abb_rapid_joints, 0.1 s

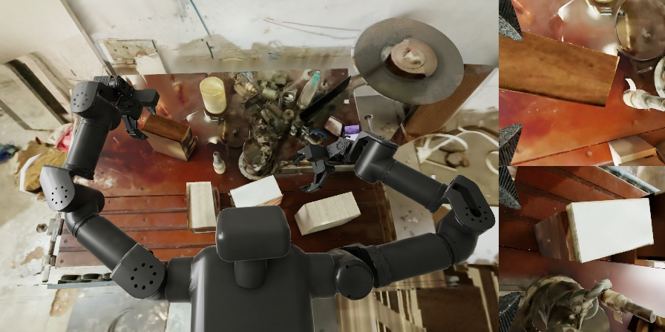R joints 68 -102 -61 -126 -44 20 54, 342 -169 156, -8 60 -80, 99 14 0, 95. L joints -88 54 -75 -70 5 6 -97, 537 349 218, -4 -22 -97, -98 19 0, 95. Camera -10 -4 1156, 38 0 -93, -4 -100 -1
T_ROB_R: MoveAbsJ [68.4,-101.8,-61.3,-125.6,-44.3,20.3,54.3], vmax, fine, tool0;
T_ROB_R: g_MoveTo 94.6;
T_ROB_L: MoveAbsJ [-88.3,54.4,-74.7,-70.1,4.9,5.7,-96.9], vmax, fine, tool0;
T_ROB_L: g_MoveTo 94.6;

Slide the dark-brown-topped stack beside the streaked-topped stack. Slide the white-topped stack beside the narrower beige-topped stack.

T_ROB_R: MoveAbsJ [69.7,-104.4,-60.7,-124.4,-43.7,18.2,53.7], vmax, fine, tool0;
T_ROB_L: MoveAbsJ [-88.8,52.9,-75.3,-68.8,3.6,3.3,-97.2], vmax, fine, tool0;
